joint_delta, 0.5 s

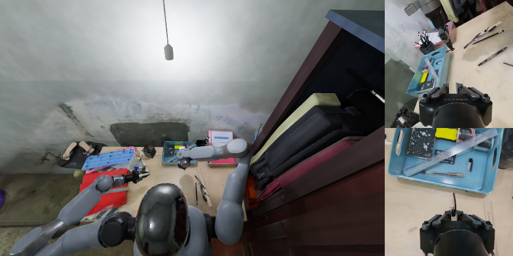R joints 35 72 -93 102 166 -16 56, 430 -24 91, 14 1 -99, 18 -98 1, 13. L joints 134 -18 -67 -115 -17 -21 32, 362 233 154, 43 -75 -51, -84 -11 -53, 17. Camera -62 -65 1238, 62 -2 -79, 0 -100 2

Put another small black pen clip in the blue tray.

R411480620388483485596487 L489670535428592592469501
